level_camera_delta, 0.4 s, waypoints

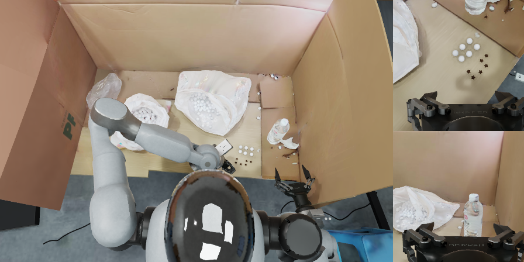R 351 1030 264, -11 28 95, 99 0 11, 102. L 128 1176 334, 34 91 25, 59 0 -81, 101. Camera 1274, 0 93 37, 100 0 0

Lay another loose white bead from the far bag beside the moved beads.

done
